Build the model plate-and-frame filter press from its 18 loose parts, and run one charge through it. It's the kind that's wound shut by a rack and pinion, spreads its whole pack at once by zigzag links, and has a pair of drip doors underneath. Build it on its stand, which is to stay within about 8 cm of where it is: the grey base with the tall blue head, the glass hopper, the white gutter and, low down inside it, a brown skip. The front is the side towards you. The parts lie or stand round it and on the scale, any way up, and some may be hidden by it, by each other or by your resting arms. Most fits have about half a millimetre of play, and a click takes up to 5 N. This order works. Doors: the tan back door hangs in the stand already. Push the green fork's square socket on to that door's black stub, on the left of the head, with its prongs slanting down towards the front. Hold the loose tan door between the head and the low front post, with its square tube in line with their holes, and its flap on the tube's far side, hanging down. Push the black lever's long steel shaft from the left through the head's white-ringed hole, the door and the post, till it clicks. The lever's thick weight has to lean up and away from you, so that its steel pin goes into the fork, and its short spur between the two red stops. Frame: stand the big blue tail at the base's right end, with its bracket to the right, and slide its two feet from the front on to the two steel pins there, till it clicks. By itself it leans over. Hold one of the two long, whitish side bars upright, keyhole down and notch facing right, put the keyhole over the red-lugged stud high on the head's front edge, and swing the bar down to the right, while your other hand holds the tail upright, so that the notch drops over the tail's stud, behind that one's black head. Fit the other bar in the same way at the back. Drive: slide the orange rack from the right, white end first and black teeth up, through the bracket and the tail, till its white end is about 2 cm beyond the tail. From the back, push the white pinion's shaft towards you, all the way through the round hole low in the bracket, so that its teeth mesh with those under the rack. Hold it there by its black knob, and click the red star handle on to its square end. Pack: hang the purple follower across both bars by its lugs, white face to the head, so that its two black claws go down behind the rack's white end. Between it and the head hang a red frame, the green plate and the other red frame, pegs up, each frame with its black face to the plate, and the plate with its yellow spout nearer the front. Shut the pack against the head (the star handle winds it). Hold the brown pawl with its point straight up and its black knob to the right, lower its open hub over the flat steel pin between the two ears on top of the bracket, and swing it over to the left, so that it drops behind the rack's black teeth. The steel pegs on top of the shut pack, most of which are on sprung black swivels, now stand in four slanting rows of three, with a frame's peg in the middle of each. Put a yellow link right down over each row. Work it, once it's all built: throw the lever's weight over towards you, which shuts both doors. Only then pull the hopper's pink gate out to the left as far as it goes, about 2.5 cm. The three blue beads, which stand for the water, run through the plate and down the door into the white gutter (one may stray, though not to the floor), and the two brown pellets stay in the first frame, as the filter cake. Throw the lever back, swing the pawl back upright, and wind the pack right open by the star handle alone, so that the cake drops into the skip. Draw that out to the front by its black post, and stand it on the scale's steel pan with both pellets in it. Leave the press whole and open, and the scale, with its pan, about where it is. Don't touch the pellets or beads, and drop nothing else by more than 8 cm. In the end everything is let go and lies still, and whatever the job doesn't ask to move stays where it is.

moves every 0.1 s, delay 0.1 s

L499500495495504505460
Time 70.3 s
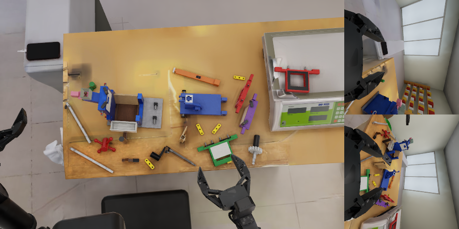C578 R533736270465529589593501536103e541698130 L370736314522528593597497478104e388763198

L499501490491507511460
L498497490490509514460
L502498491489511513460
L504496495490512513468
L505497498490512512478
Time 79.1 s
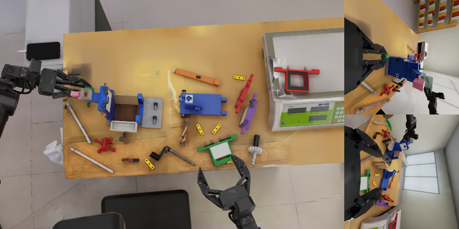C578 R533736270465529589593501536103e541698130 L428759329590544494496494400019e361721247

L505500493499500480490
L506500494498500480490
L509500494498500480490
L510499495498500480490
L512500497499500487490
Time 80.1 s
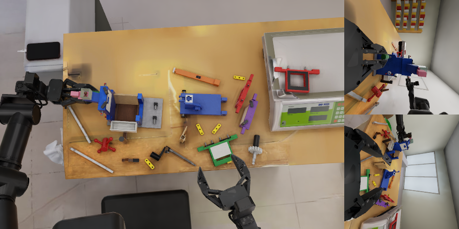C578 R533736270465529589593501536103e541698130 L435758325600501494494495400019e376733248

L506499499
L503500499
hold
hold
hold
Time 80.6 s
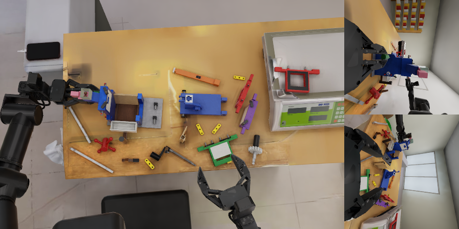C578 R533736270465529589593501536103e541698130 L437758324600500494494495400019e375734247

hold
L503500500
L506501499
L506501498
L505501498
L504501499
L504501500
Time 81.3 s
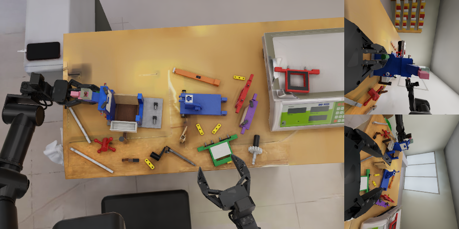C578 R533736270465529589593501536103e541698130 L439758324600500494494495400019e375734247

L504500500
L505500500
L505500499
L504500499
L503500499
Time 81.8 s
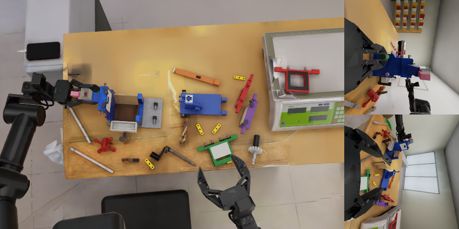C578 R533736270465529589593501536103e541698130 L441758324600500494494495400019e375735247

hold
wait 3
L502500500
L504500500
L506500500
L507500499
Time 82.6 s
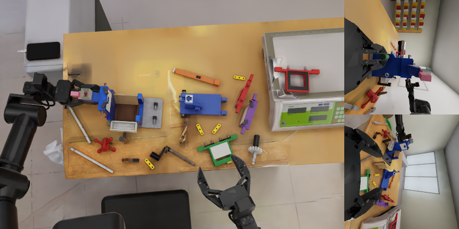C578 R533736270465529589593501536103e541698130 L442758324600500494494495400019e375735247

L507500499
L506500499
L506500499
L506500499
L504500499
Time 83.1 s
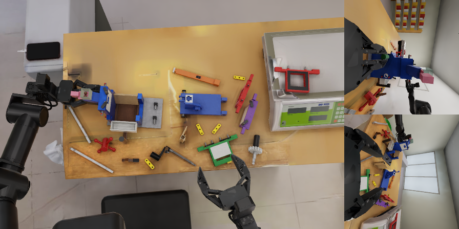C578 R533736270465529589593501536103e541698130 L444758324600500494494495400019e376735246

L504500499
L503500499
L503500499
L503500499
L503500499
L503500499
L503500499
L503500499
L503500499
L503500499
L502500499
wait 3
L502500499
L504500499
L503500499
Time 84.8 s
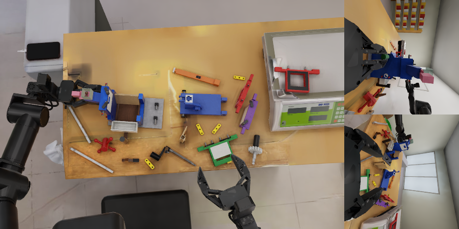C578 R533736270465529589593501536103e541698130 L445758324600500494494495400019e376735246

hold
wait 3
L502500500
L504500499
L503500499
hold
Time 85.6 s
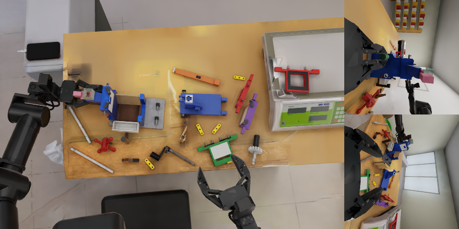C578 R533736270465529589593501536103e541698130 L446758324600500494494495400019e376736246

hold
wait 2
L500500500500500500514
L500500500500500500512
L500500500500500500510
hold
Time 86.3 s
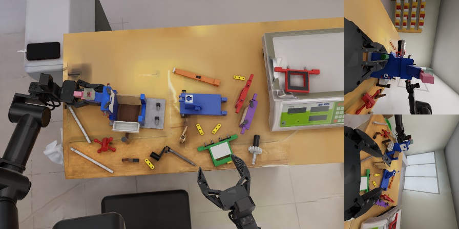C578 R533736270465529589593501536103e541698130 L447758324600500494494495400027e376736246

hold
hold
R494506498500493497460 L487500501
R487512497501486493460 L475500502
R484516497502484493460e532495514 L464495504503498502500
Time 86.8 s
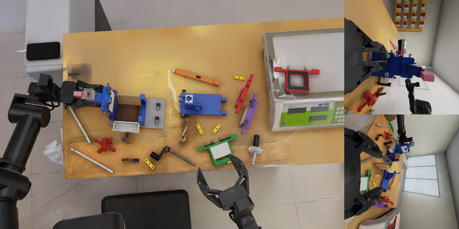C578 R531737269460531586590498543092e543698131 L445759323600500492492494400029e375735246

R481517497502485494460e533494515 L460490503506497503500
R485517496500489496460 L467491501505497503500
R486513497500491497468 L470488496505497504500
R484513498501490497480 L469483492507497505500
R482514498502489497492 L463480490508497506500
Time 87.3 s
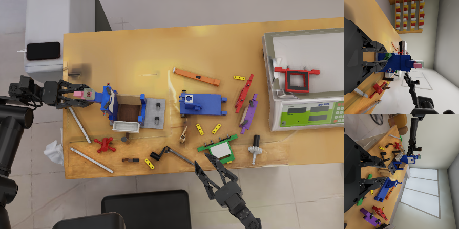C578 R523745268445533577578488561032e554698136 L431755322600506495495502400029e366733242

R488510499502493498500 L474487493505498504500
R488510500502492498500e515505512 L476486493505498504500
R484513500502490497500e519508516 L474481490507497505500
R481516500502489497500 L466477489508497506500
R486510500502492498500 L475485492505498504500
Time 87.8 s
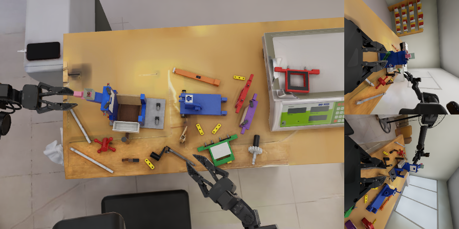C578 R516751267435534568566481573027e562702143 L419746316599515499497514401029e352728233

R486510502502492498500 L477484492505498504500
R481513503503490497500 L475480489507498505500
R478514505503489498500 L468475489508497506500
R485509504502492499500 L477483492505498504500
R488506505501496499500 L478483492505498505500
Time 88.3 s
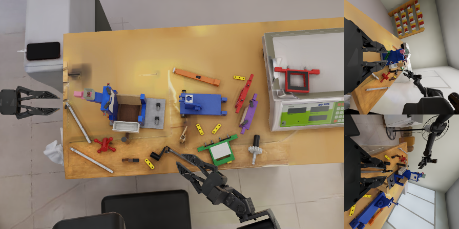C578 R508757269426534558553476581027e569708151 L408737311597523504498523403029e341721224

R487505507501498499500 L476480489507499506500
R487505508501498500500 L473477489508498506500
R489503507 L478483491506498505500
R495502504 L482486493505499505500
R498500501 L485487494505499505500e494492489
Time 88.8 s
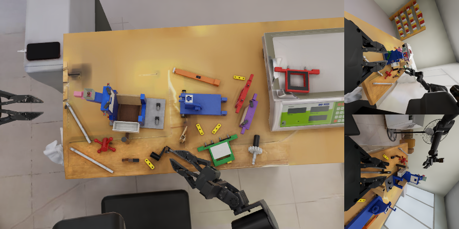C578 R502760272425534556550474583027e572712157 L398730306595531508497533406029e335714217

L487488495505499504500e495494490
L489491496504499503500
L491494496503499503500
L492494497503499503500
L492494498503500503500
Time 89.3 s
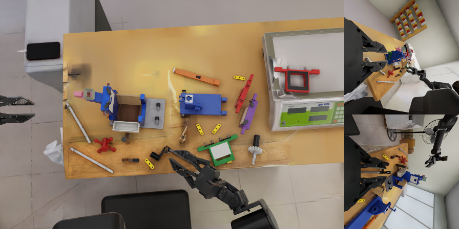C578 R502760272425534556550474583027e572712157 L394726303593536510495538408029e333711213

L492494499503500502500
L492493499503499502500
L492493499502499502500
L495495499
L497496500
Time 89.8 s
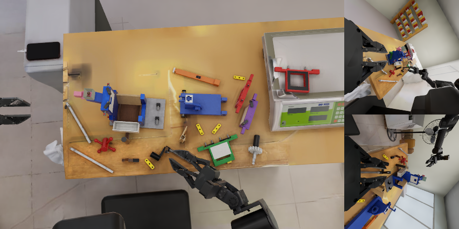C578 R502760272425534556550474583027e572712157 L392724302591539511494541409029e332709211

L497496501
L497497501
L497497501
L497497501
L497497501
L497497501
L497497501
L498498500
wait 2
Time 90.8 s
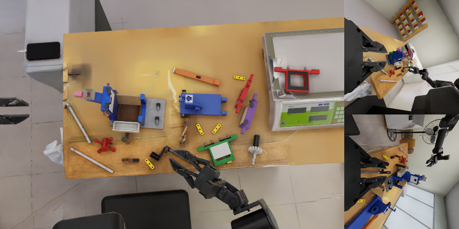C578 R502760272425534556550474583027e572712157 L391723302591539512494542409029e331708211

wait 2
R494503505500502500500
R489506508500504499500
R488504506
R490502505
R493503505
R493502505
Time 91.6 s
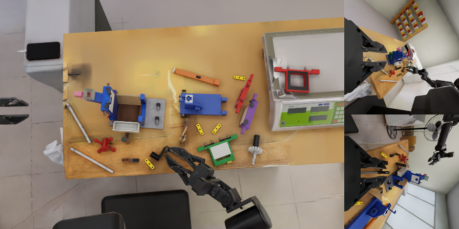C578 R498762275427535559553474581027e573715160 L391723302591539512494542409029e331708211

R495502504
R495502504
R497502502
R497502502
R497502503
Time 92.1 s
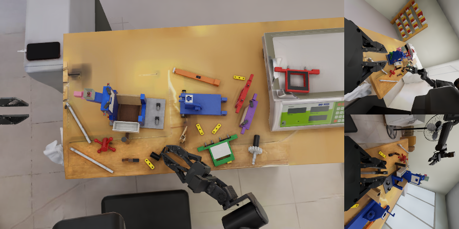C578 R495763276427535559552474581027e574716162 L391723302591539512494542409029e331708211

R497502503
R499501502500501500473
R500501501500501500473
R500500500500500501482
R501500500500500500490
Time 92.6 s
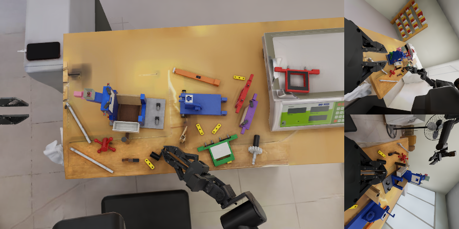C578 R494763277427534559553474581011e574717163 L391723302591539512494542409029e331708211

R501500500500500500490
R501500500499500500490
R500500499
hold
hold
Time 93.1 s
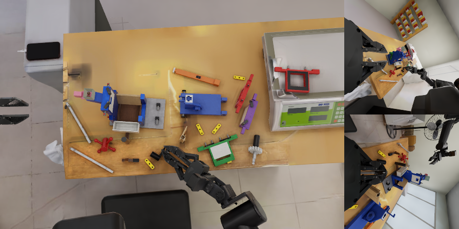C578 R495763277427535559553474581011e575717163 L391723302591539512494542409029e332709211

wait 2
R501488500 L504488500502503494507
R501476500 L507477499504507488507
R494461505495497504490 L517470502505509485506
R489456510488494507490 L524467506504509484500
R484448518487493506490 L533463507505510484500
